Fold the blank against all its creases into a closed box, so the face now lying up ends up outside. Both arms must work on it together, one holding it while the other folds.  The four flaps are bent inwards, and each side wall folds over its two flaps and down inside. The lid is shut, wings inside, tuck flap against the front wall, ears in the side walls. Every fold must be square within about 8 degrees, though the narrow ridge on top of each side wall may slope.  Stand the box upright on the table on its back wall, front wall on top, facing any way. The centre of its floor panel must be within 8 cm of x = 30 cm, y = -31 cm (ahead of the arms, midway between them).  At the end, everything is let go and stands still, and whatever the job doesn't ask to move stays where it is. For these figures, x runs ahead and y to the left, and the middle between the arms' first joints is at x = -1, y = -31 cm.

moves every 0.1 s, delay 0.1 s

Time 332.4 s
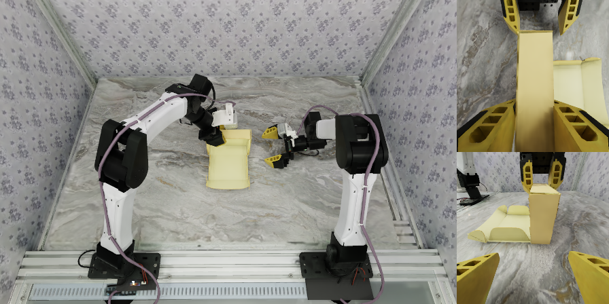C559 R532708374402522497497503600092 L497698380553585498498499400037

L499498501501500500507
L499498501
L499498501
L499498500
L499498500
L499498500
L499498500
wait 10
L499488499
L500478499
L500467500
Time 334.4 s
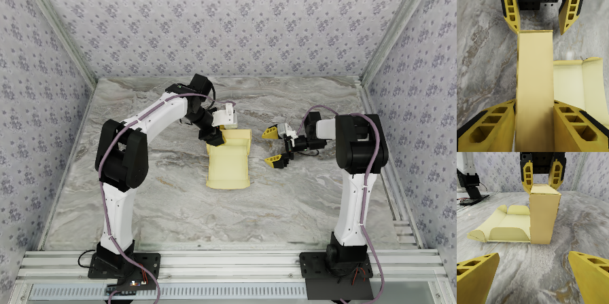C559 R532708374402522497497503600092 L497698380553585498498499400037

L501458501
L501465500
L500477496
L500487494
L500489495
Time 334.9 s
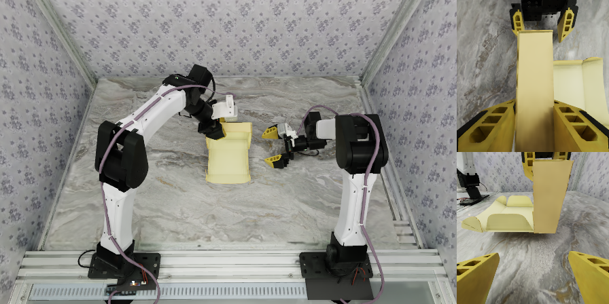C559 R532708374402522497497503600092 L497691381552585499498500400037

L501488497
L501488498
L502488499
L502488500
L503490500
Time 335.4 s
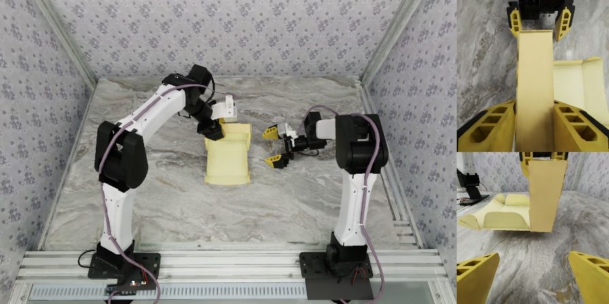C559 R532708374402522497497503600092 L497690380551586498498499400037

L502495500
L502499499
hold
L502501499
L501501499
L501501499
L501501499
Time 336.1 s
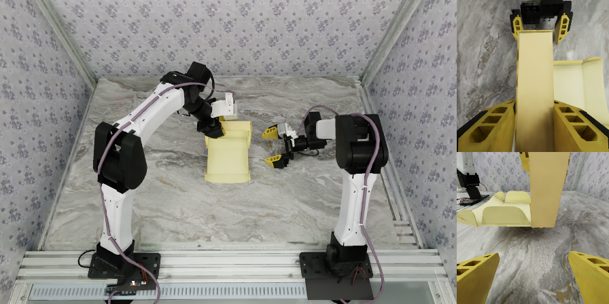C559 R532708374402522497497503600092 L497687380552585499498501400037

L501502499
L501502500
L500502500
L500502500
L500502500
L500502500
L500502501
L500502500
L500502500
R496502499500501499500 L500500500
R492503499500502499500 L500498500
